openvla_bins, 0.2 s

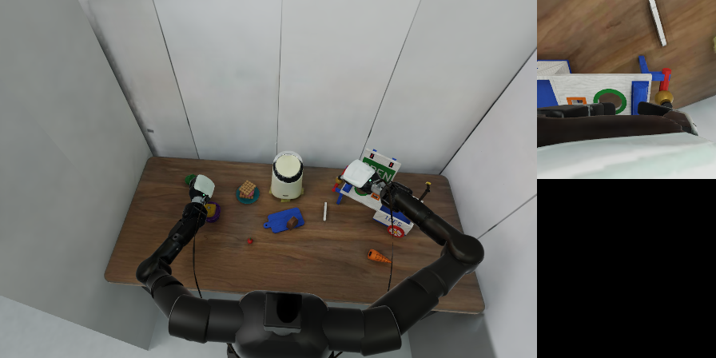R 323 21 1190, 14 37 92, -84 -45 31, 25, tips -42 132 169, -41 182 164, -32 123 100, -54 126 97, -74 129 93. L -303 75 1337, -48 34 81, 35 -77 53, 36, tips 11 124 180, 13 183 175, 16 127 110, 35 129 106, 53 131 102. Camera 1165, 0 -57 -82

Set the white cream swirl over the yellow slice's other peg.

128 127 128 130 129 129 87 128 128 128 128 128 128 128 128 128 128 128 128 128 128 128 128 128 128 128 128 128 0 128 128 128 128 128 128 128 128 128 128 128 128 128 128 128
